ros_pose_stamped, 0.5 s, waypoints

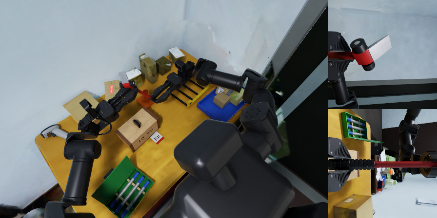R 478 -180 237, 0 96 -27, 100 -1 0, 22. L 479 -65 416, 0 -97 24, -100 1 1, 14. Camera 21 188 1002, 41 -38 -83, -68 -73 0
right_pose: {position: {x: 0.4782, y: -0.1799, z: 0.2367}, orientation: {x: -0.566, y: -0.562, z: -0.427, w: 0.426}}
right_gripper: {position: 0.0220}
left_pose: {position: {x: 0.4795, y: -0.0648, z: 0.4155}, orientation: {x: 0.436, y: -0.435, z: 0.554, w: 0.560}}
left_gripper: {position: 0.0142}

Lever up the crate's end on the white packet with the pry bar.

right_pose: {position: {x: 0.4771, y: -0.1786, z: 0.2327}, orientation: {x: -0.568, y: -0.560, z: -0.424, w: 0.429}}
right_gripper: {position: 0.0000}
left_pose: {position: {x: 0.4787, y: -0.0650, z: 0.4153}, orientation: {x: 0.436, y: -0.435, z: 0.554, w: 0.560}}
left_gripper: {position: 0.0449}
